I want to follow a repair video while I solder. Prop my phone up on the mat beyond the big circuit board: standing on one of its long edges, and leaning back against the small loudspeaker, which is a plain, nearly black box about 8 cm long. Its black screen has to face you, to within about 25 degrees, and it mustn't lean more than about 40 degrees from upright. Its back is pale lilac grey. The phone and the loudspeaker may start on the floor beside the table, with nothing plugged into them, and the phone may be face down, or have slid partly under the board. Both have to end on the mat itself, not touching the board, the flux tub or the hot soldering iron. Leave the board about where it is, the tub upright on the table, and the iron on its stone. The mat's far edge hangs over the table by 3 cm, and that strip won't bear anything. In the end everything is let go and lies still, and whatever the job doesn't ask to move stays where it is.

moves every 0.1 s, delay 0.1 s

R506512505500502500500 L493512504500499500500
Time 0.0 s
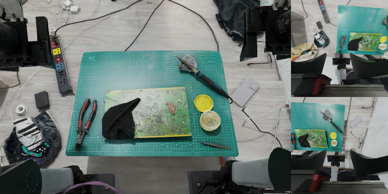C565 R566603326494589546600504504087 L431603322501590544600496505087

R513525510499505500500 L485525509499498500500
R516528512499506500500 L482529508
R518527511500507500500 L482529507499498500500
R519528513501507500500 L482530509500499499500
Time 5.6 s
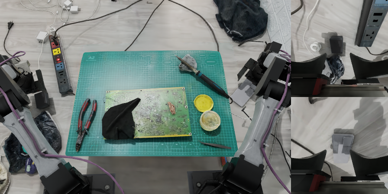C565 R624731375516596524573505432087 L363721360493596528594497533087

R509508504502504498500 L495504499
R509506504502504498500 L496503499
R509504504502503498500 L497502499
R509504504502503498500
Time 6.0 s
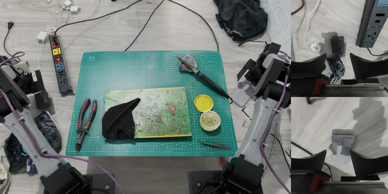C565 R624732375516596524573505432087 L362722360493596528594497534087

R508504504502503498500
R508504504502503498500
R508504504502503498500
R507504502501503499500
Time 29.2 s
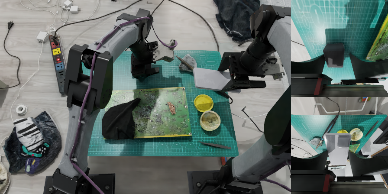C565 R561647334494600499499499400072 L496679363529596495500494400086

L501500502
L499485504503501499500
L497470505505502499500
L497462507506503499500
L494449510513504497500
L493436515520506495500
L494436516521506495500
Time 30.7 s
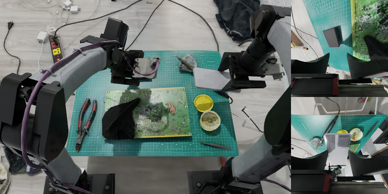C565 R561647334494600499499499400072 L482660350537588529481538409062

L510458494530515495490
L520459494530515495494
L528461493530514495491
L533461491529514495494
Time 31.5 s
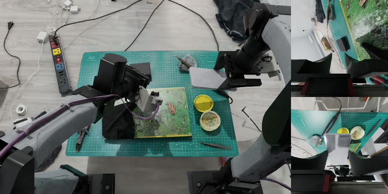C565 R555647337494600500502500400072 L495652340554564554466576445045

R479505534499504500490 L520464499523506497500
R478505535500504500490 L520464498522506497500
R476506533499504500490 L522464497524507496500
R479505531499504500490 L523463497525507496500
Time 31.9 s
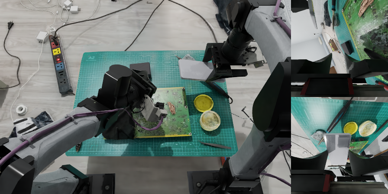C565 R548648346494600501502501400072 L501649338560553560464585461045

R482505527499504500490 L520465497522506497500
R488505520498504500490 L519470503519505497500
R493504515498504500490 L519472509519504497500
R495504513499504500490 L519477510516504498500
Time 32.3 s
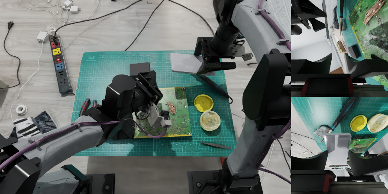C565 R543648352494600501501501400072 L508645336566541563464591479045

R495504511499503500490 L516482508514503499500
R496504509498502500490 L513479507512502498500
R498504509 L511479508511501498500
R499505507 L510479509510501497500
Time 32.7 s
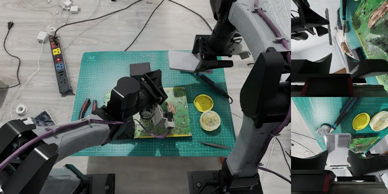C565 R541648353494600501501501400072 L511646337568538563463592485045

R500504506 L511479510510501497500
R500504506 L511479510510501497500
R500504506 L512477511510501497500
R500504504 L510475510509501497500
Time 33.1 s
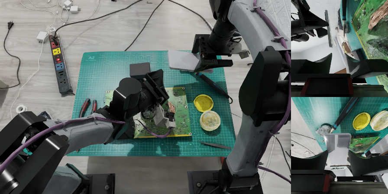C565 R541649354494600501500501400072 L512648339568536563463592488045

R500502502 L509473509509501497500
L509469509509500496500
L509469509509500496500
L509469509509500496500
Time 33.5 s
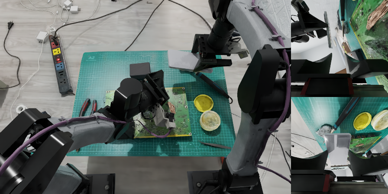C565 R541649355494600500499500400072 L513649339568537563462591488045

L509469509509500495500
L507471508508500496500
L504480506505500497500
L502487503503500498500
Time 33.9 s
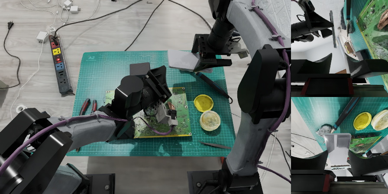C565 R541649355494600500499500400072 L515644341569532565464593493045

L501491501
L500492501
L500494500
L500497500
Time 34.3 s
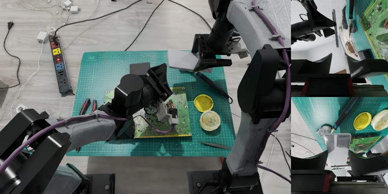C565 R541649355494600500499500400072 L515641341570530565465594495045

hold
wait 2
L511503506500500497500
L522506513500500494500
L519511511498499495500
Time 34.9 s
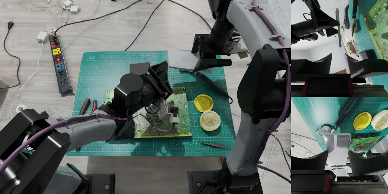C565 R541649355494600500499500400072 L518638343572523566470595500045

L516521511495499498500
L515518511495499498500
L518516513496499498500
L512515509496499499500
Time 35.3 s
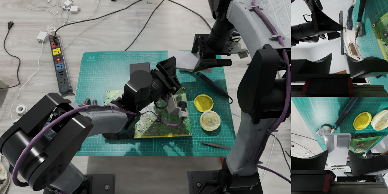C565 R541649355494600500499500400072 L524640347572522566472596499045

L509515507496499500500
L508514507496499500500
L509515507497499500500
L508515506497499501500
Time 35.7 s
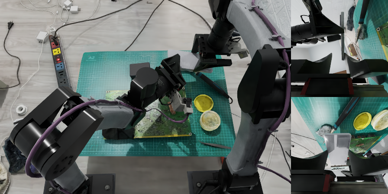C565 R541649355494600500499500400072 L527641350572521566474596498045

L507515506497499501500
L507514506497500501500
L507515506496500501500
L506515504496500501500
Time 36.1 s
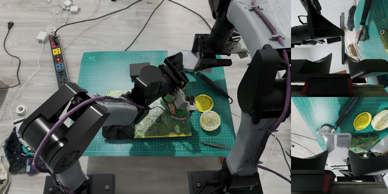C565 R541649355494600500499500400072 L529642352572521566474596498045

L504514502497500501500
L502514500497500501500
L502514500497500501500
L501514500497500501500
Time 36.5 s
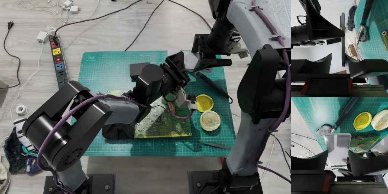C565 R541649355494600500499500400072 L530642352572521566474597498045

L501514500497500502500
L500512499497500501500
L500507499
L500505500
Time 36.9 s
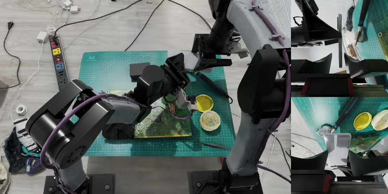C565 R541649355494600500499500400072 L530644352572523566473596496045

L500503500
hold
hold
hold
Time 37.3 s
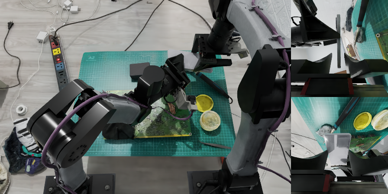C565 R541649355494600500499500400072 L530645352572523566473596495045

L500500500500500500460
L500500500500500500460
L500500500500500500475
L500499500500500500487
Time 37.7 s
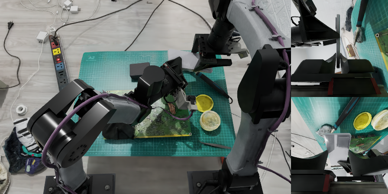C565 R541649355494600500499500400072 L530645352572523566473596495014

L500499500500500500487
L500499500500500500487
R500501500500500500515
R500501500500500500515
R500501500500500500514
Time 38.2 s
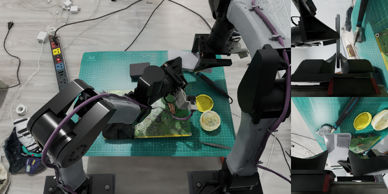C565 R541649355493600500499500400085 L530646352571524566472596494014

L500496500
R502501499 L500495500
R502501499 L500495500
R502501499 L500495500
R502498499 L500496500
R502494499 L500496500
R503489500 L500496500
R503483503 L500496500
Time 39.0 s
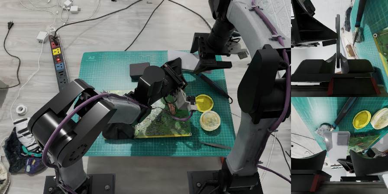C565 R541648354493600498499498400086 L530647352571525566472596494014

R505472505503497497500 L500496500
R508463504504494495500 L500496500
R507473506504495495500 L500496500
R511482502505491492500 L493497500494499499490
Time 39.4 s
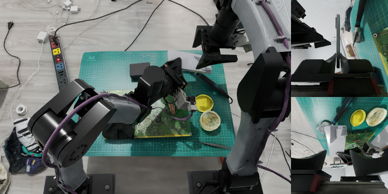C565 R541637354495600501502501400086 L530647352571525566472596494014

R515487495503487490500 L485497501487498499490
R521490488504483487500 L478494502482497497490
R524491486507480485500 L475488504480497494490
R527492481507479484500 L474488505478497493490
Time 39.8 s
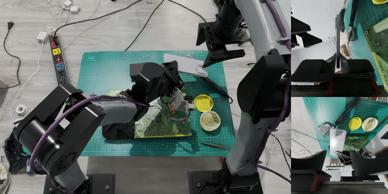C565 R546636351503600502515502401086 L524649351568539562470592475014

R529491478508479483500 L477488505477497493490
R530494478507478483500 L480485505478498492490
R530496477506478482500 L481484504478498491490
R531496477505478482500 L481484504478498491490
